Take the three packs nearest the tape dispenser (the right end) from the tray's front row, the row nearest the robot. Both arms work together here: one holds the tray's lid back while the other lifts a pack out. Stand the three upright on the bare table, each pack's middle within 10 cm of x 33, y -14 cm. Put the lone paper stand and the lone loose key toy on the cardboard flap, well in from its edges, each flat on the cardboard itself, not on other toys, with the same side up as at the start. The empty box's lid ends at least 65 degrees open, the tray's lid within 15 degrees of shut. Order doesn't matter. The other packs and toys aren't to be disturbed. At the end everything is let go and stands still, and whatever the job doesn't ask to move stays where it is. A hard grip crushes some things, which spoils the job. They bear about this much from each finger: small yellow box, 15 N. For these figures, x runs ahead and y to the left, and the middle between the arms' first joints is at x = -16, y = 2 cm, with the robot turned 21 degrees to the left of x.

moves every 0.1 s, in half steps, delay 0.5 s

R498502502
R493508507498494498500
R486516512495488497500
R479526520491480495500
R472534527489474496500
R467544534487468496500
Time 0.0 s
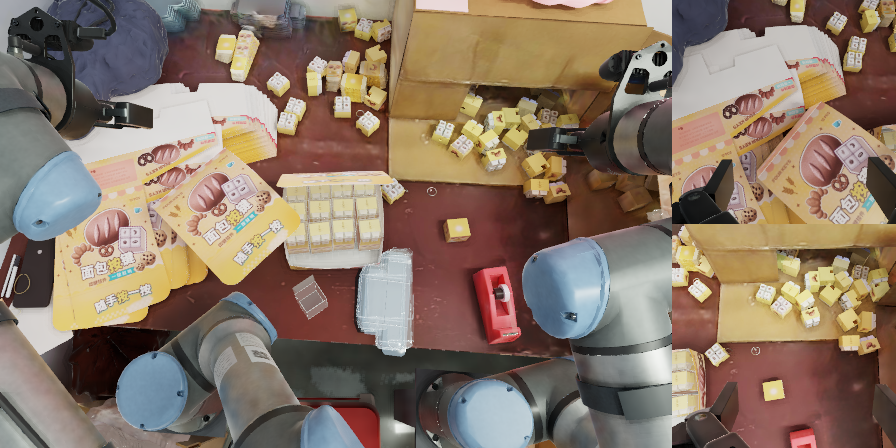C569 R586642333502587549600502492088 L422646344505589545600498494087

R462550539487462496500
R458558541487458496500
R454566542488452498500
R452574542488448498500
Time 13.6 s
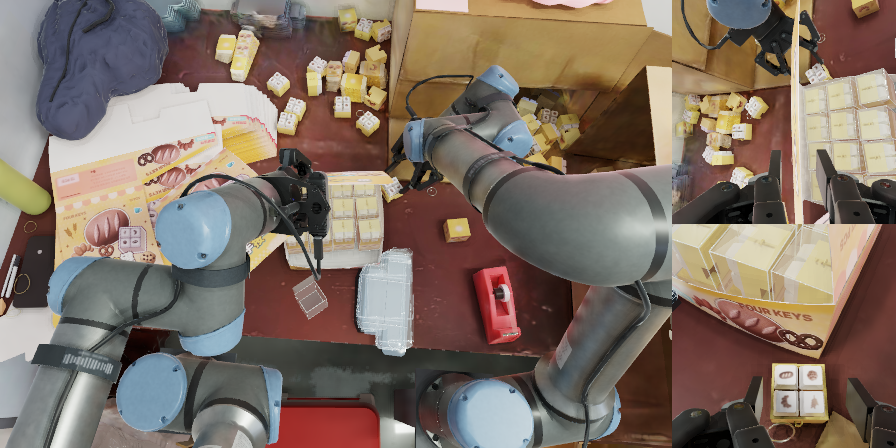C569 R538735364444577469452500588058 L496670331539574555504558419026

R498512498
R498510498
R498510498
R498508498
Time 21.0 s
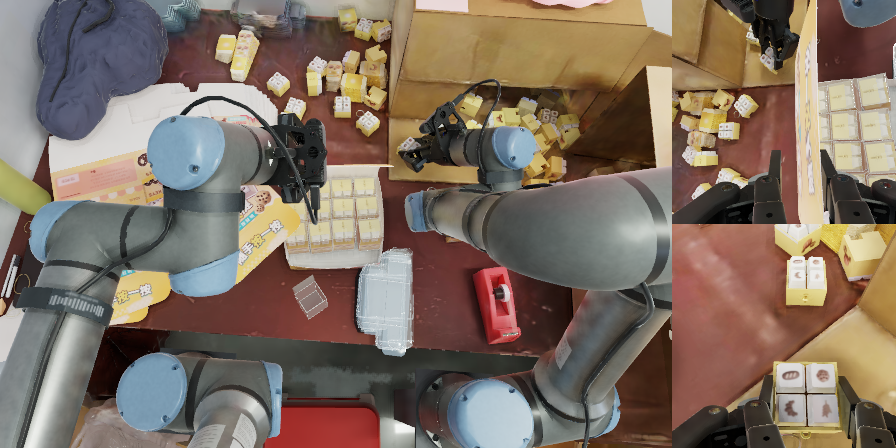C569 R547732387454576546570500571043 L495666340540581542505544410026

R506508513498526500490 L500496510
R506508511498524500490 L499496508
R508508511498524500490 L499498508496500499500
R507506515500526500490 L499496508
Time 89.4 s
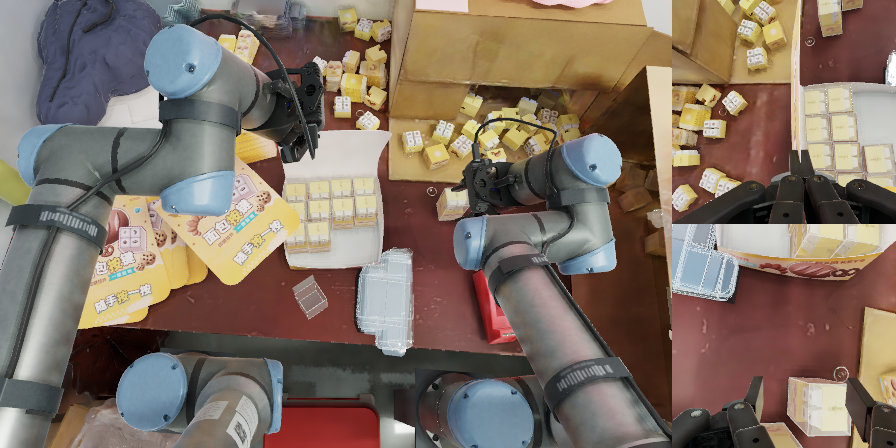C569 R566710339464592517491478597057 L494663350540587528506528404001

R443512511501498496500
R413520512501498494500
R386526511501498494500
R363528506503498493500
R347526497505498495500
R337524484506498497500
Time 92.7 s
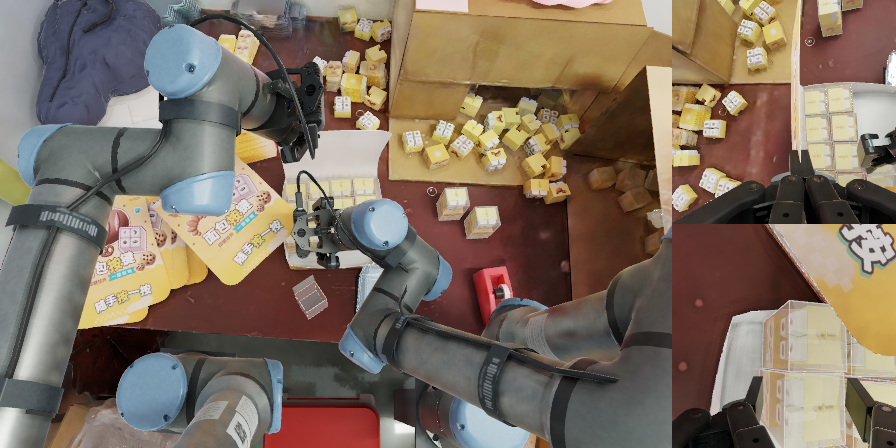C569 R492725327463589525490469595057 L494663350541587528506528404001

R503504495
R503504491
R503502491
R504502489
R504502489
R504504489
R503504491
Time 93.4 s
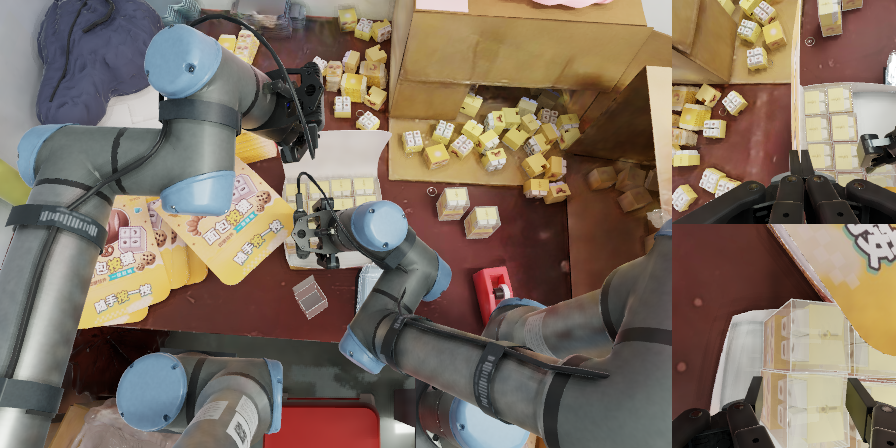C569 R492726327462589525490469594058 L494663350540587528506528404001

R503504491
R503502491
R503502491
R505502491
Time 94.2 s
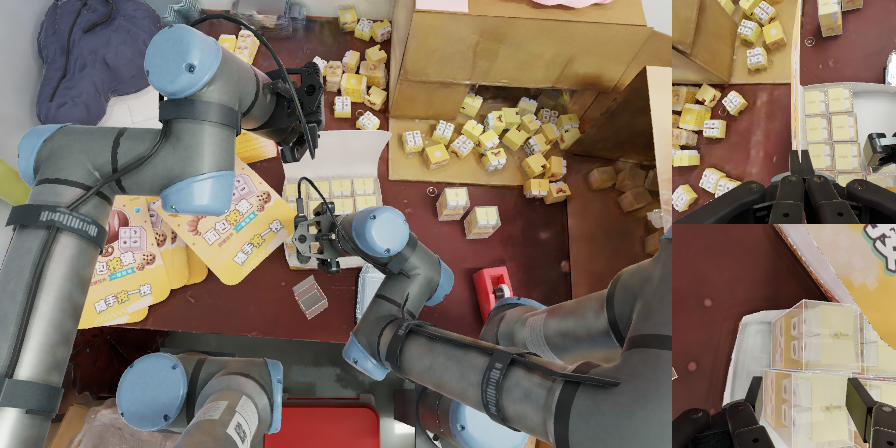C569 R492726325462589525490469594058 L494663350541587528506528404001

R503504493
R503504491
R503502491
R503502493
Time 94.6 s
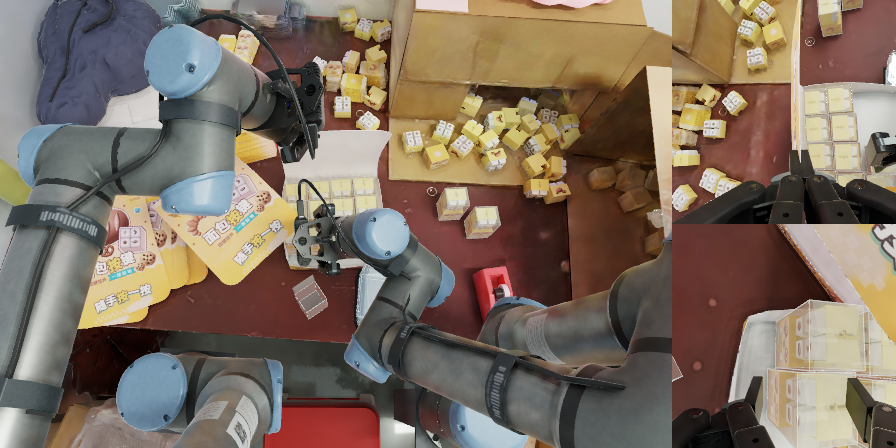C569 R492726324463589525490469595058 L494663350541587528506528404001

R503502495
R502504498
R502502498
R500500500
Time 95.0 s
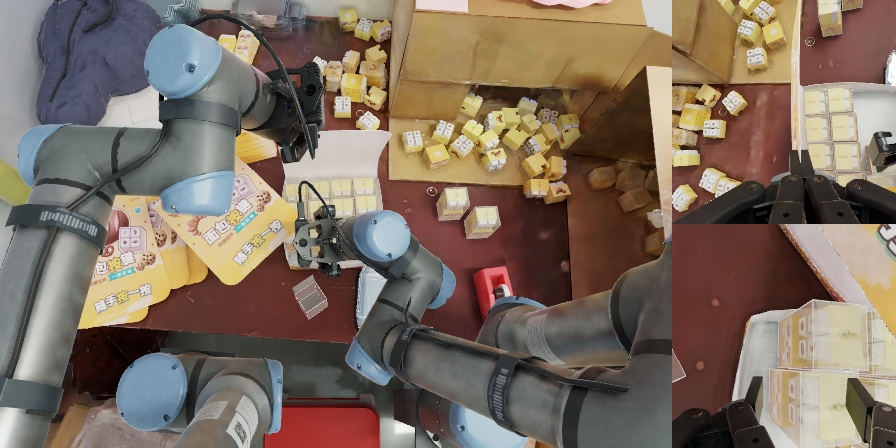C569 R492726323462589525490469594058 L494663350541587528506528404001

hold
hold
hold
hold
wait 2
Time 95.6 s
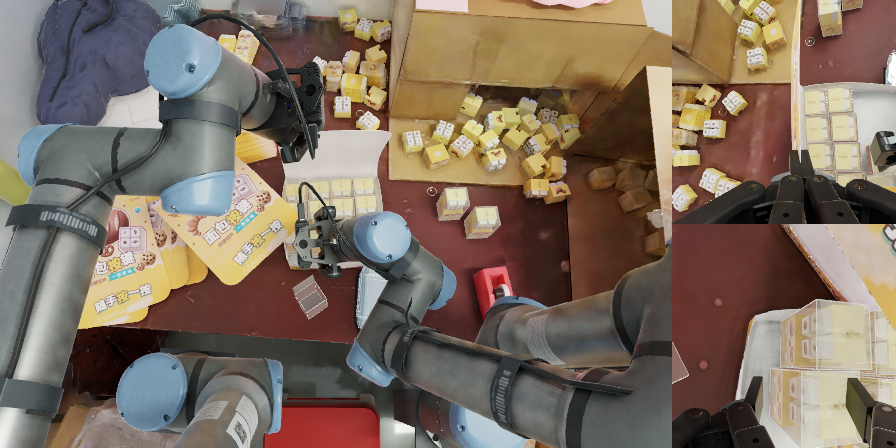C569 R492726323463589525490469595058 L494663350540587528506528404001

hold
R500496502
R500492502
R501488506488500500500
R502488510478500500500
R505488515469500497500
R504492513469500497500
R504492513469500497500
R504494512471500497500
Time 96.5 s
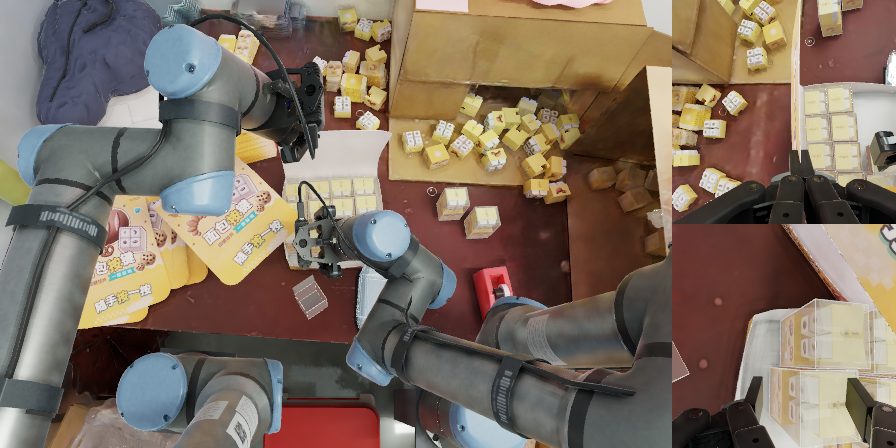C569 R493725323463590524489470595058 L494663350540587528506528404001

R504496510481500497500
R501502504490500500500
R500508500
R500510500
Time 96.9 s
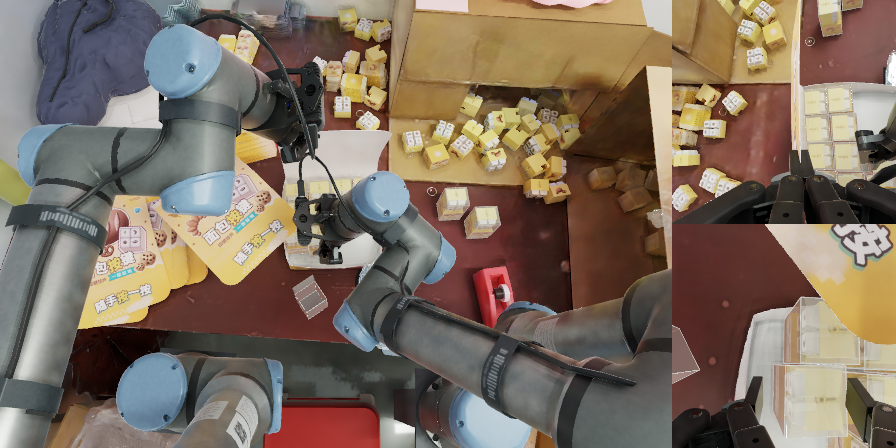C569 R493723325464593508489488599058 L494663350541587528506528404001

R500510502498500498500
R502512500
R502510500
R502508500
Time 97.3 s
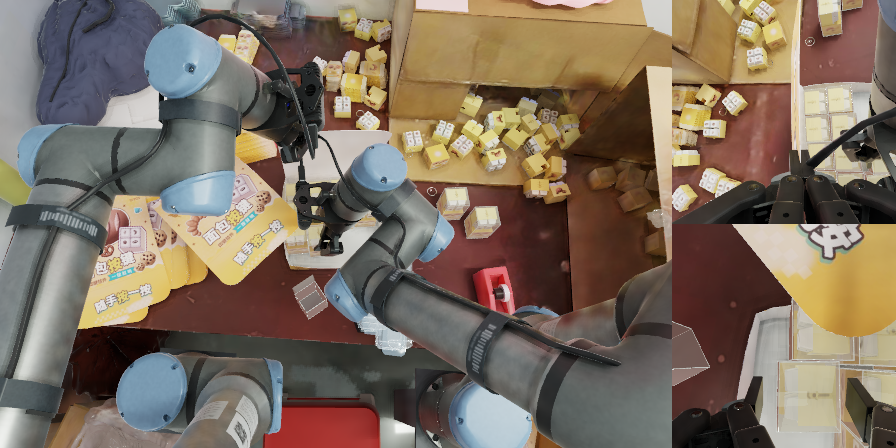C569 R494723326465594497489499599058 L494663350541587528506528404001

R502508500
R500508500
R500506500
R502506498
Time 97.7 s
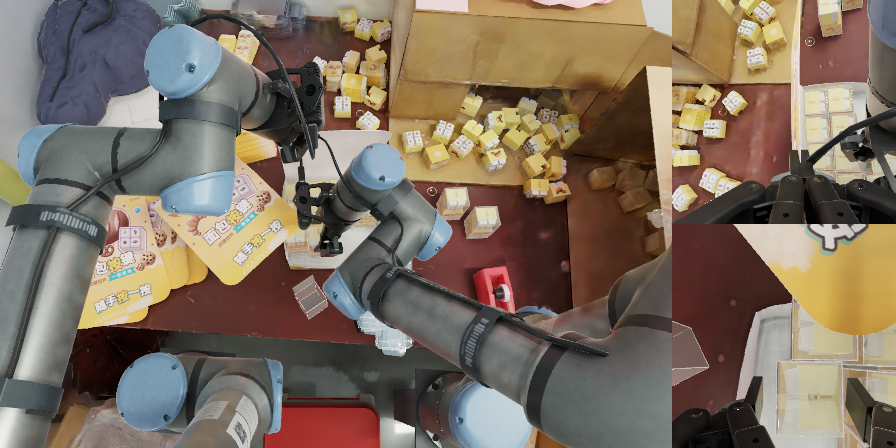C569 R494725326466594496489500599058 L494663350541587528506528404001

R502506498
R502506498
R500506500
R500506498
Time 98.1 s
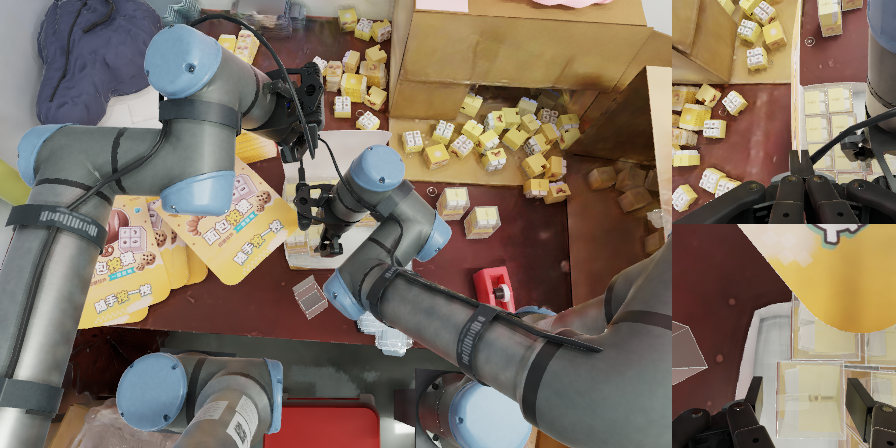C569 R494726326466594496489500599058 L494663350541587528506528404001

R500506498
R500506498
R500506500
R500508498
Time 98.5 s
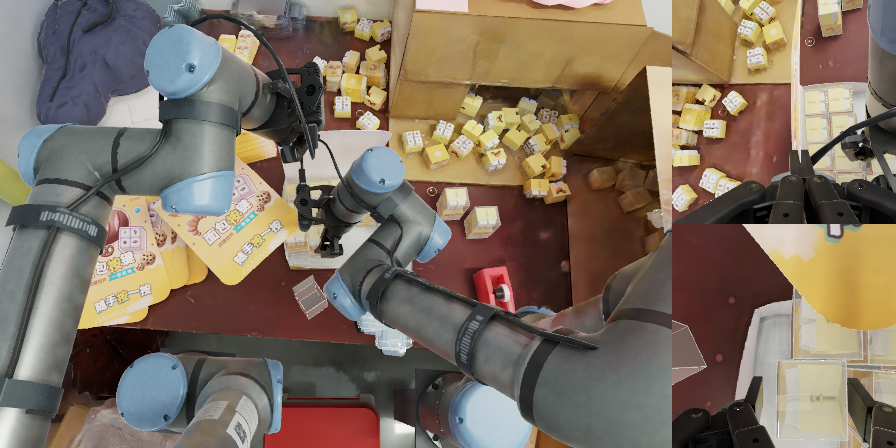C569 R494727326466594496489500599058 L494663350541587528506528404001

R500506498
hold
hold
hold
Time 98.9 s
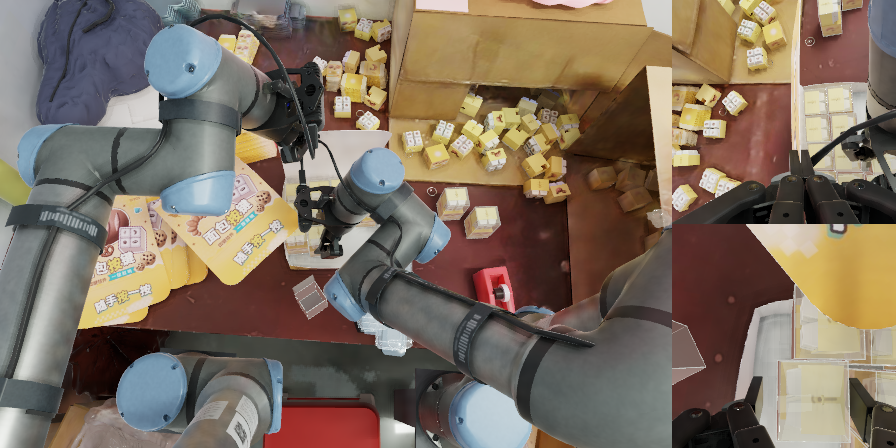C569 R494728326466594496489500599058 L494663350541587528506528404001

hold
R502500500500500500460
R502500500500500500460
R500500500500500500460
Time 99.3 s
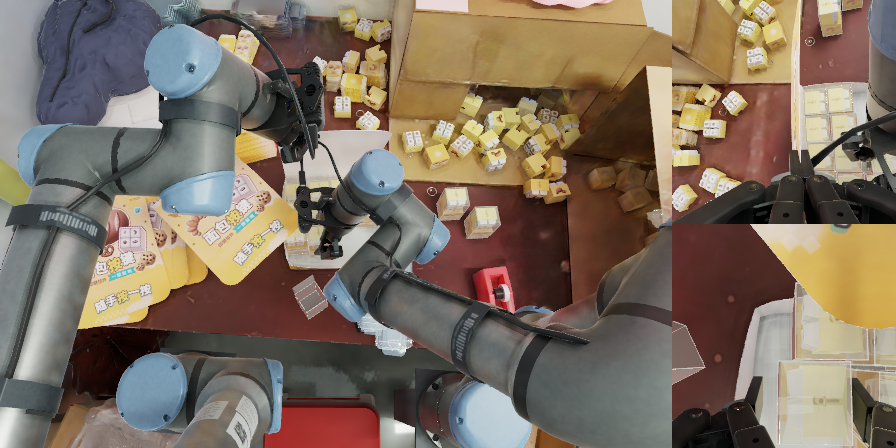C569 R494729326466594496489500599058 L494663350541587528506528404001

R500498500500500500460
R500500500500500500460
R500500500500500500460
hold
hold
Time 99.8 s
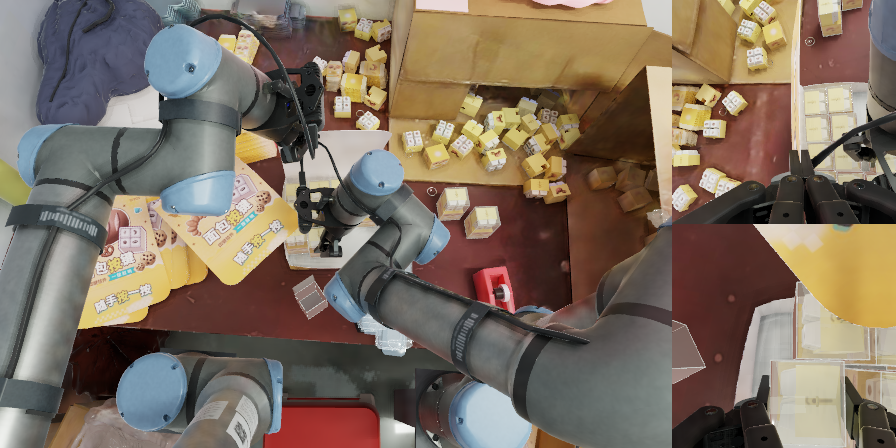C569 R494729326466594496489500599046 L494663350541587528506528404001

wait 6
R504486501
R508474501
R530450499
R548438496
R564428495
R566430493
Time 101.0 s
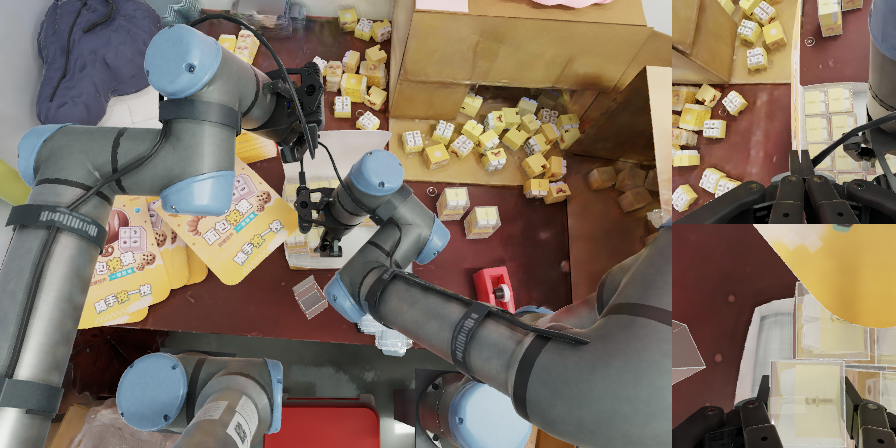C569 R494729326466594496489500599045 L494663350541587528506528404001

R568430493
R568432493
R566430495
R566432495
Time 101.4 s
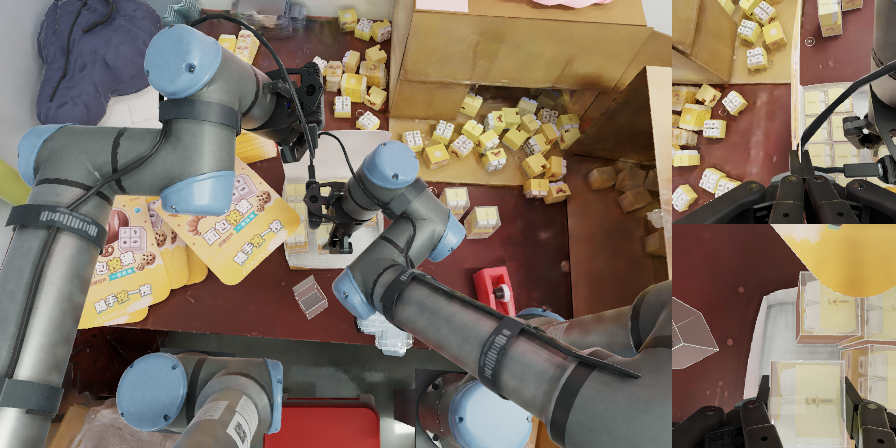C569 R499722325466594496489501599045 L494663350541587528506528404001

R542454497
R518480497
hold
hold
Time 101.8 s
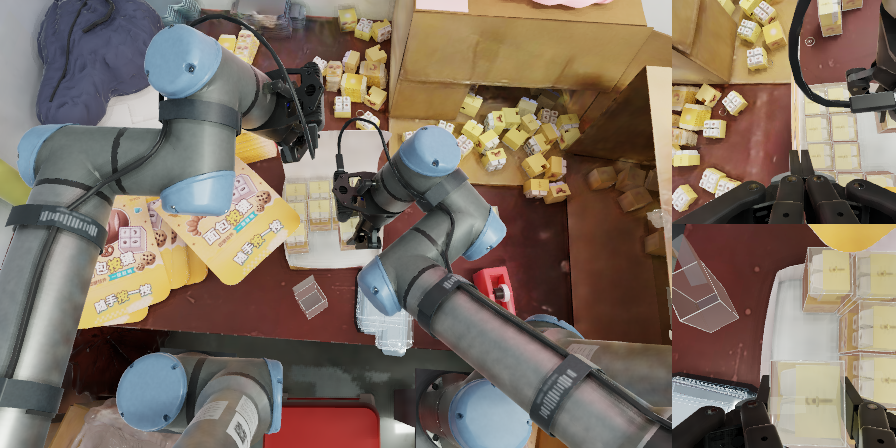C569 R512709324466594496489501599045 L494663350541587528506528404001

hold
hold
R513506506
R550526522
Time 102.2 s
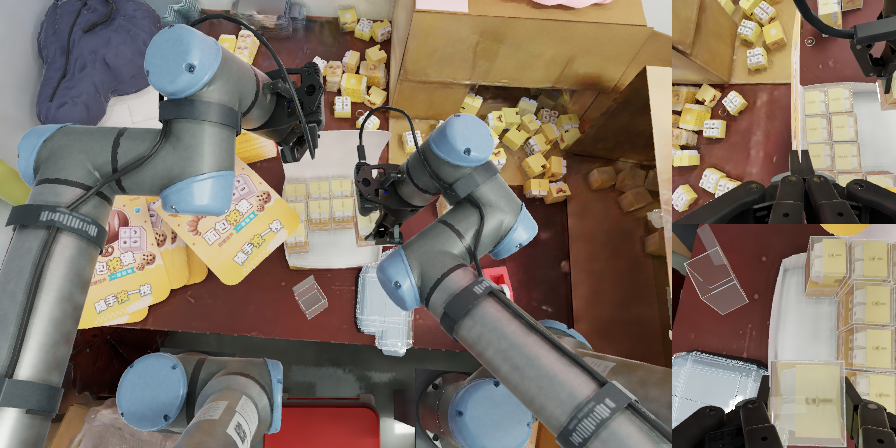C569 R519702323466594496489500599045 L494663350541587528506528404001

R604556538500502498490
R649580542500506498490
R678594531500506498490
R686594512500506500490
R675588493500506500490
R641570481
R592548481498504502490
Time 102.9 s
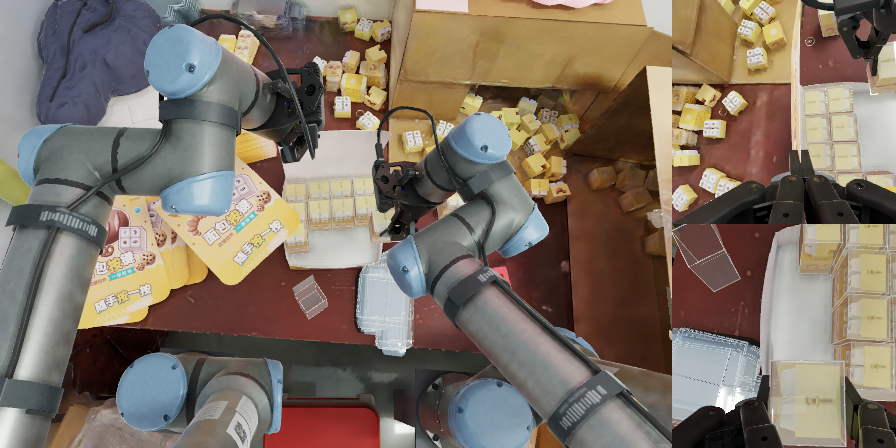C569 R527705327466594496489500599045 L494663350541587528506528404001

R541522489
R512506496
hold
hold
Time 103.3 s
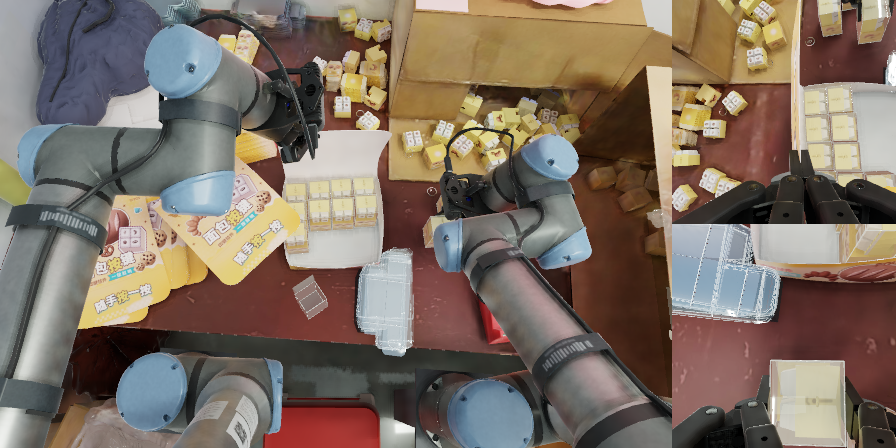C569 R559722330467594498493500600045 L494663350541587528506528404001

hold
R500502500 L500500500500500500540
R500504500 L500500500500500500540
R500506500 L500500500500500500540
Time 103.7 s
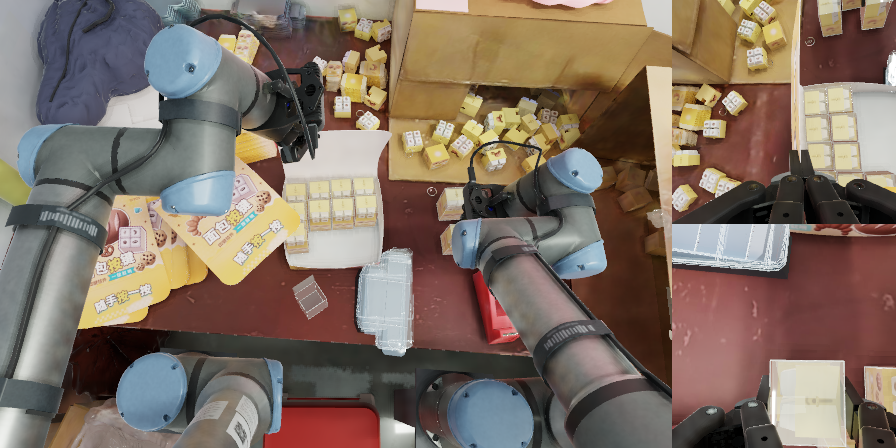C569 R570727328466594498495501600045 L494663350541587528506528404001

R500508500 L500500500500500500529
R500508500 L500500500500500500517
R500508498
R500508498
R500508498
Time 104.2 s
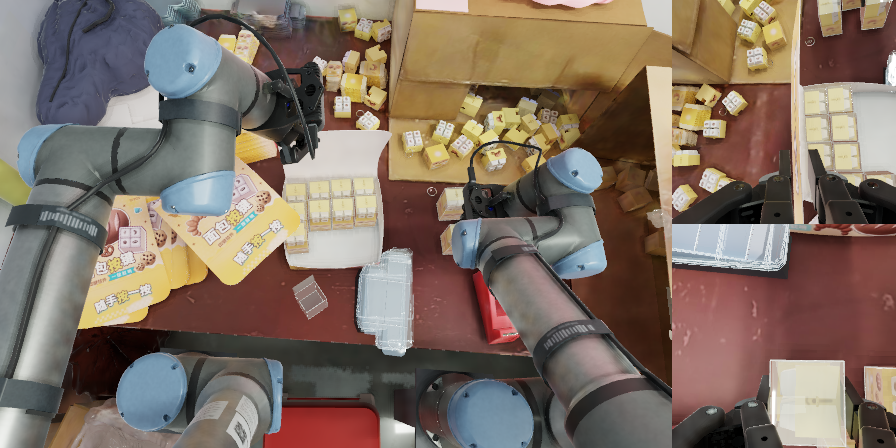C569 R570728328466594498495500600045 L494663350541587528506528404020

R500508500
R500506500
R500504500
hold
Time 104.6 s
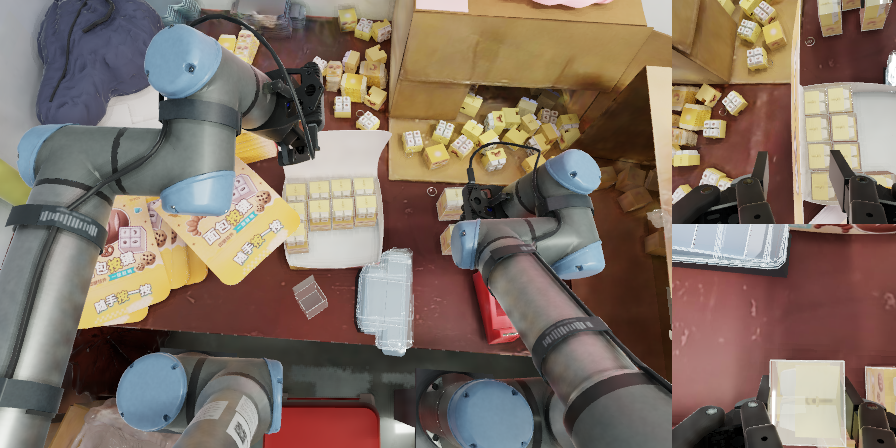C569 R570729328466594498495500600045 L494663350541587528506528404044

R500500500
hold
R500498500
hold
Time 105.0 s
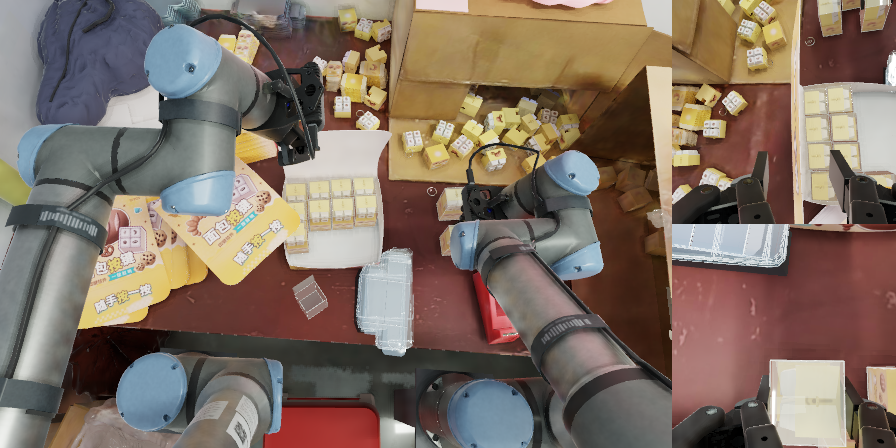C569 R570730328466594498495500600045 L494663350541587528506528404044

L485472492
L471446485500500498500
L453428487495500485500
L448436494491500471500
L439438502490498463500
L441438502490498463500
L439438502490498463500
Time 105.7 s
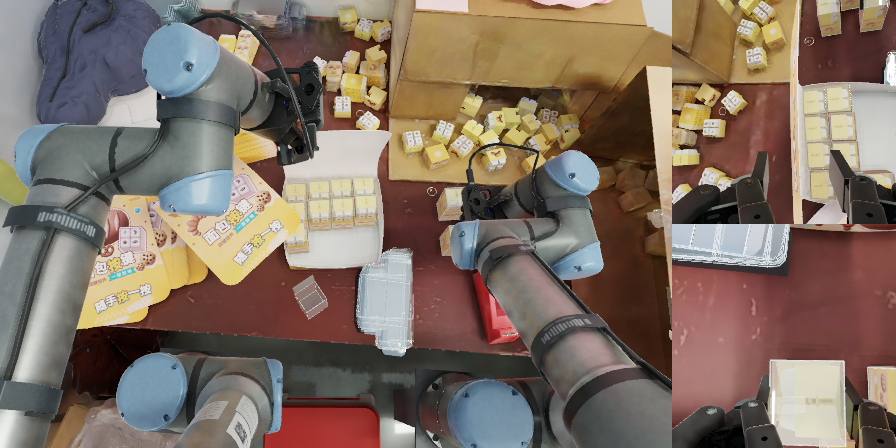C569 R570730328466594497495501600045 L494662349540587528506528404044

L439440502490500463500
L460462503494500477500
L484484501496500490500
hold
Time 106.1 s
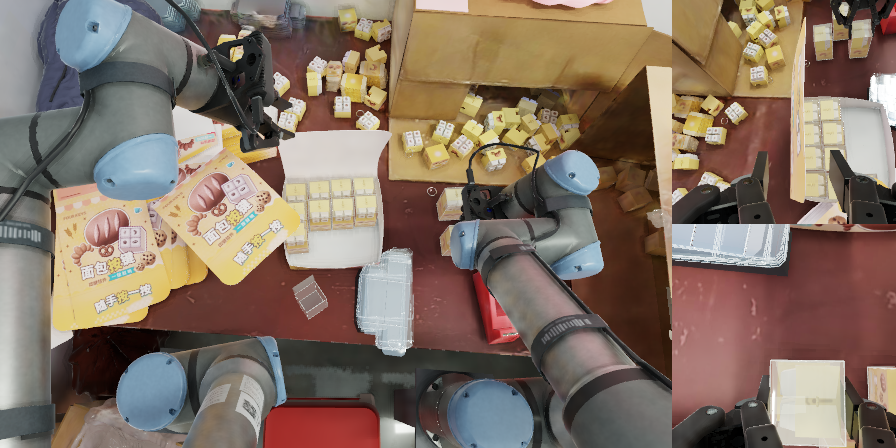C569 R570730328466594497495501600045 L484649348555580523510521403044

hold
hold
hold
R500500500500500500514 L500500500500500500460
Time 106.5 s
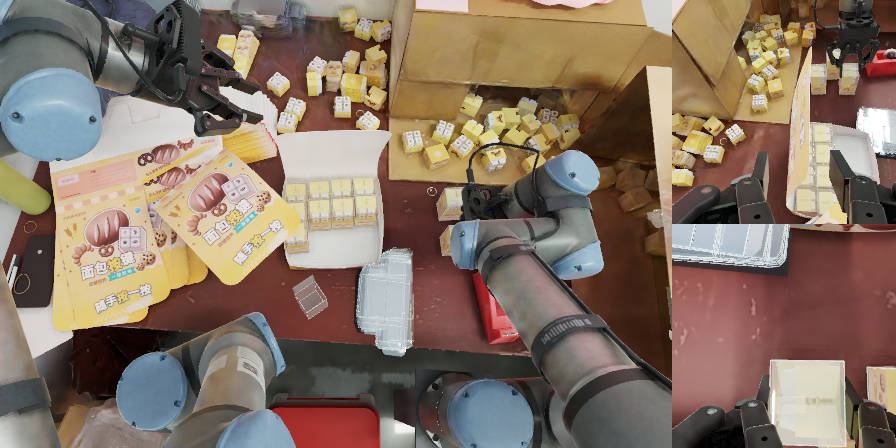C569 R570729328466594498495501600045 L474640348569570520514514402044

R500500500500500500513 L500500500500500500460
R500500500500500500513 L500500500500500500460
R500500500500500500509 L500500500500500500473
L500500500500500500489
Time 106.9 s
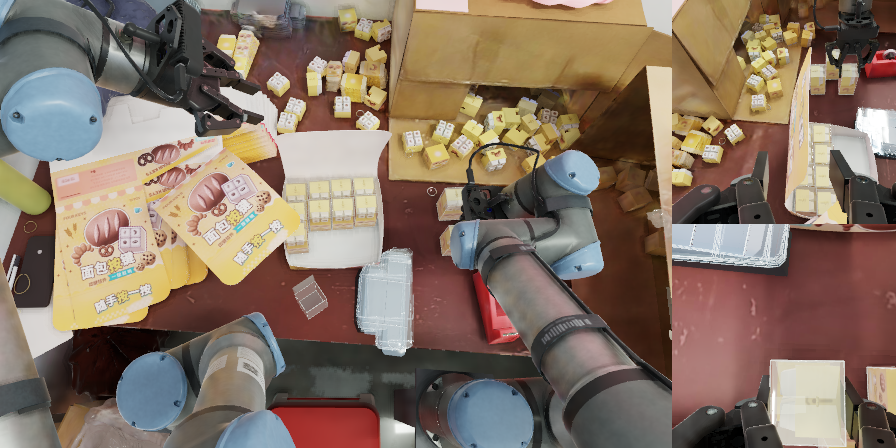C569 R570729328466594498495501600045 L475640348569570519514513402044

hold
hold
hold
hold
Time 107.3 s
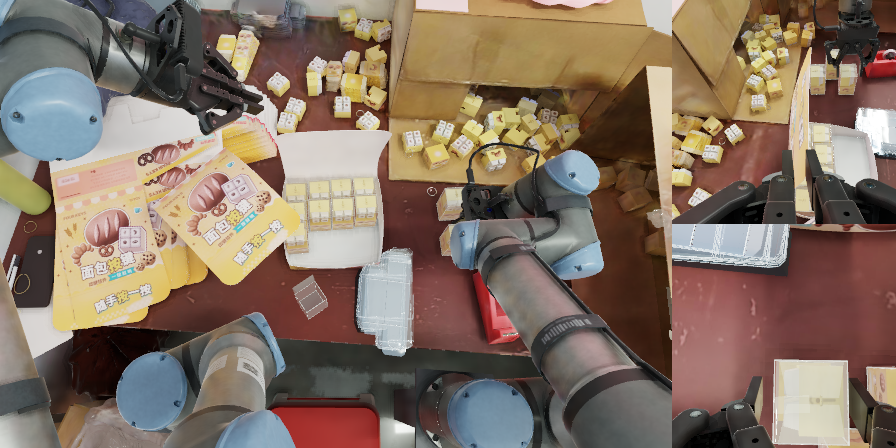C569 R570729328466594498495501600058 L475640348569570519514513402007

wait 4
R500488500 L491504495504500499500
R500476500 L484510488506502499500
R500466500 L477514484508502499500
R500472500 L481510485506502499500
R498474500 L481510485506502499500
R496472501 L479510485506502499500
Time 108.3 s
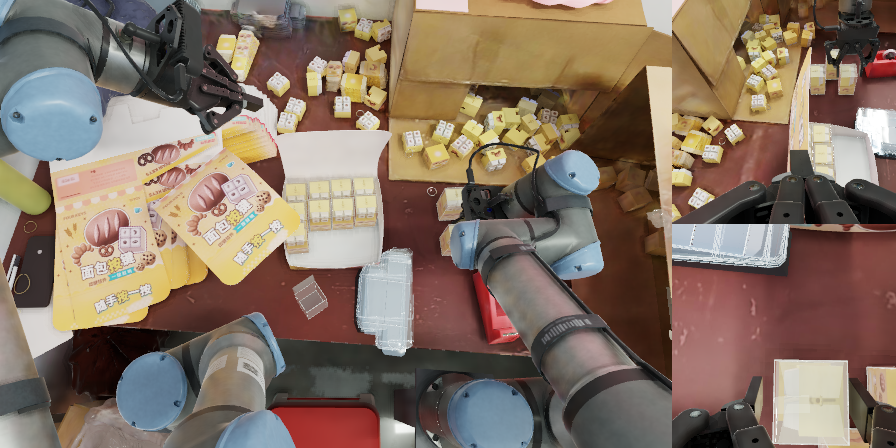C569 R570729328466594497495501600058 L475640348569570519514513402000

R494468501 L477514482508502499500
R496474501 L481510485506502499500
R486480500499506504500 L481510485506502499500
R476484502497514509500 L479512485506502501500
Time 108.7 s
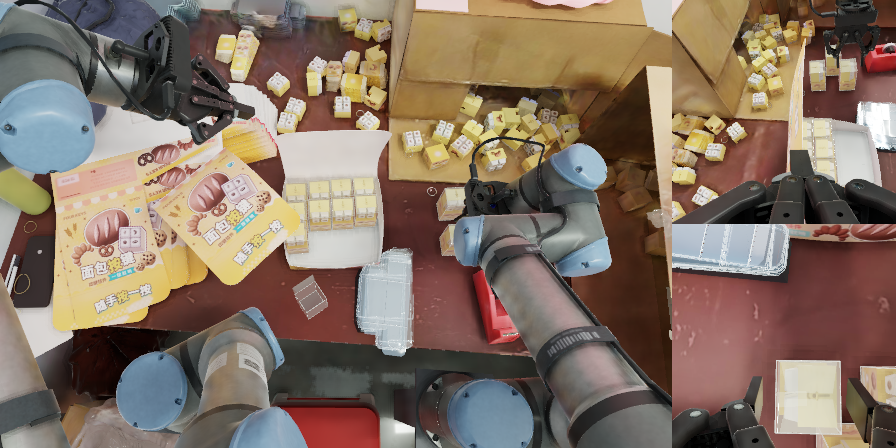C569 R570725328466594498495501600058 L471642345569569521513517402000

R468484503496518511500 L477514482508502501500
R476490502497514509500 L482512487506502499500
R476492500497512509500 L482510487506502499500
R472492501497514509500 L479512485506502499500
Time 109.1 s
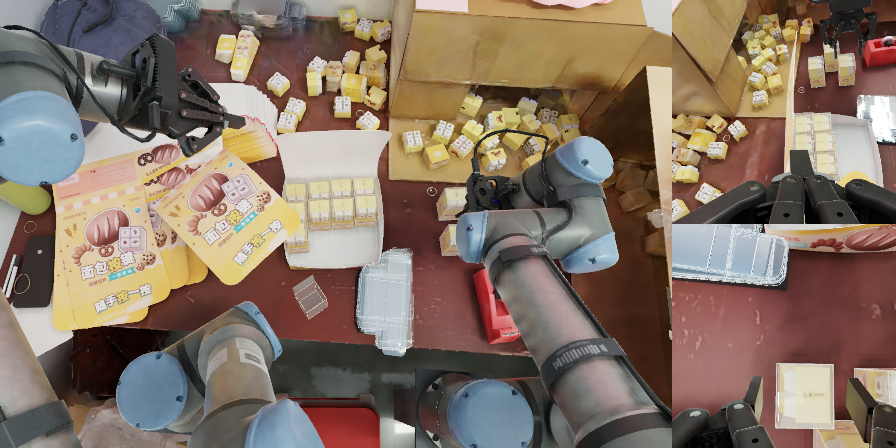C569 R570719328465594498495501600058 L468644342570567523512521403000

R466490502496516511500 L477514482508502499500
R472494501497514509500 L481512485506502499500
R474494500497514509500 L482510487506502499500
R471494499497514509500 L481512485506502501500
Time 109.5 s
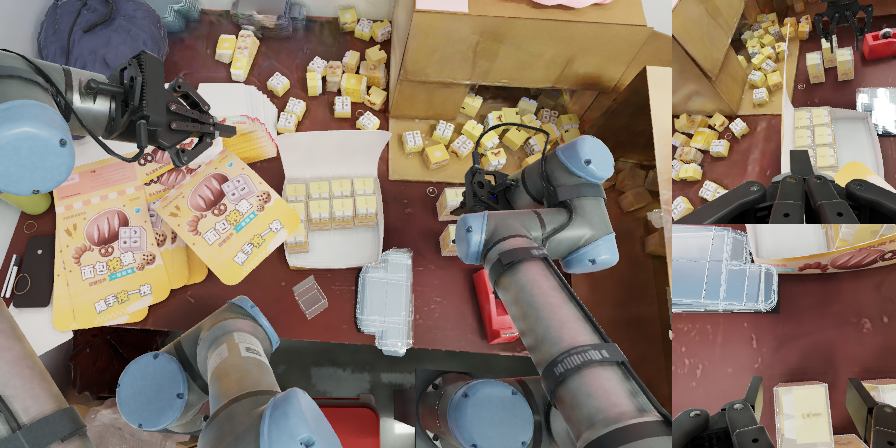C569 R566717329461592499504503600058 L464646340570567524510524404000

R465492500495516509500 L477514482508502499500
R472494501497512509500 L481512485506502499500
R472492501497514509500 L482512487506502499500
R472492501497514509500 L482514487506502501500
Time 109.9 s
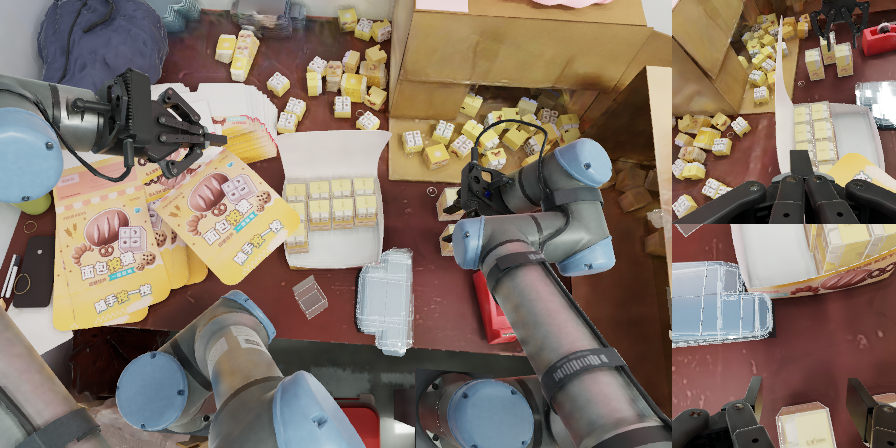C569 R560715329455589502513505599058 L460648337571565526509528405000

R467492499495518509500 L479516483508502501500
R474494500495514509500 L481514485508502499500
R473494498495514509500 L482514487508502499500
R471494499497514509500 L482516487506502499500
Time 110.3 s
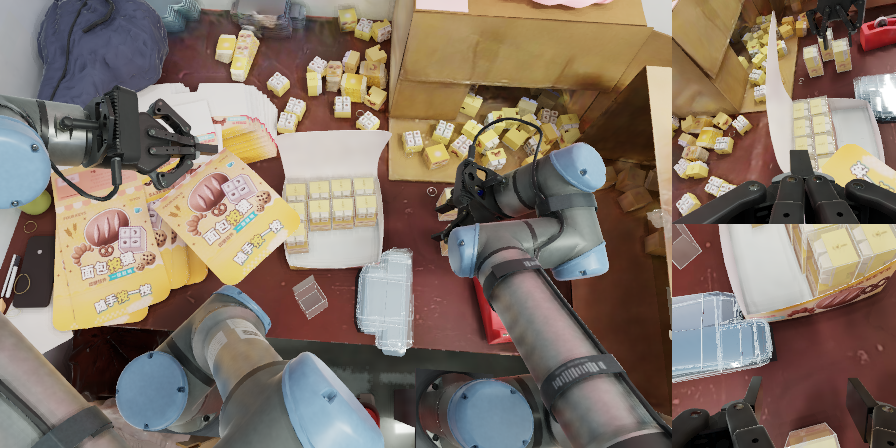C569 R555713329451587504522508597058 L457650334572563528508532406000

R467494497495516509500 L479518485506502499500
R473494498497512509500 L484516487506502499500
R471494497497512509500 L482516489508502499500
R471494495497514509500 L482518489508502501500
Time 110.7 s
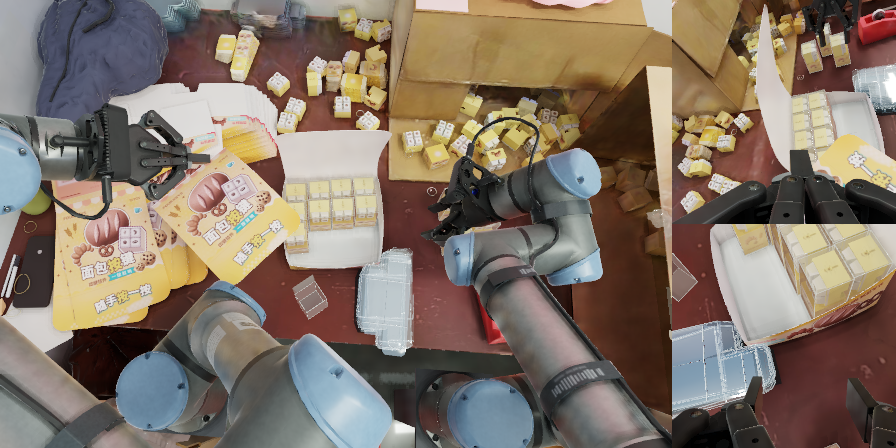C569 R550712330447584507530511595058 L454652332572562529507536407000

R466494493496518511500 L480520487508502499500
R473496496495514509500 L484518488506502499500
R473496494495514507500 L484518488
R471496495493514505500 L484520488502500498500
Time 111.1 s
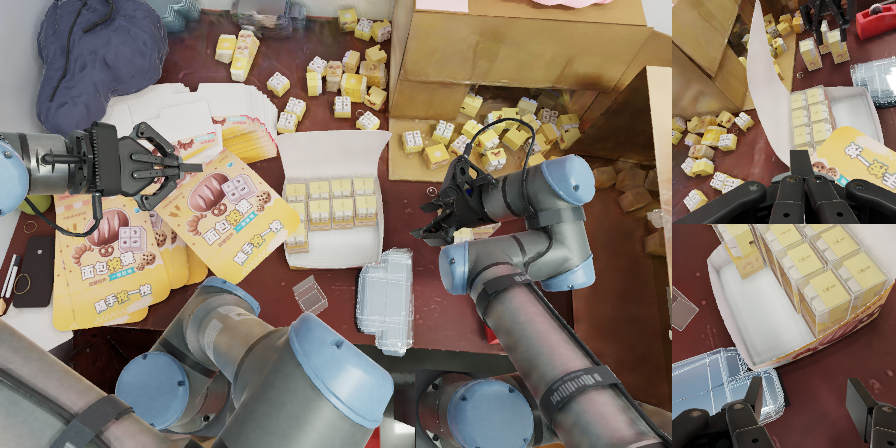C569 R545710330443581511538515591058 L450655329573560531506540409000

R468496493491516506500 L482522489
R473496494490512504500 L484518490501500496500
R474496492490512504500 L484520490499498494500
R472496490488512502500 L484522490499498492500
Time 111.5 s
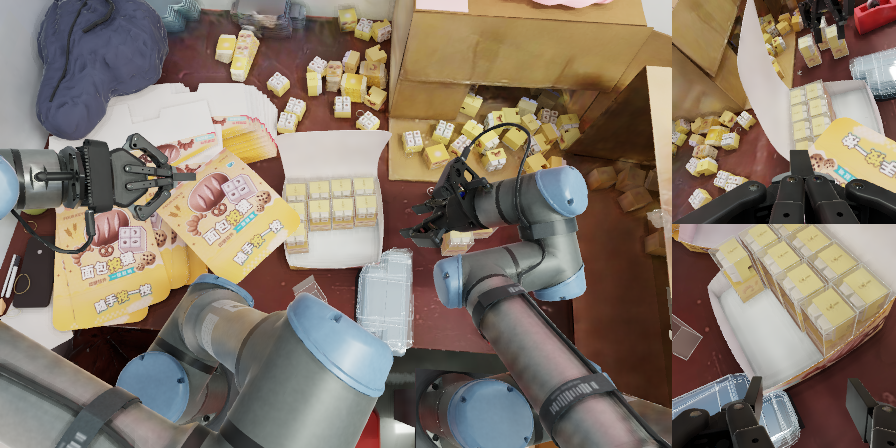C569 R539709329439578515546519587058 L447658327574559533505544410000

R468498491488514502500 L482526491497496492500
R474498492490510502500 L487520492
R474498492490512504500 L487522492497498494500
R474498490488512504500 L487522492497498494500
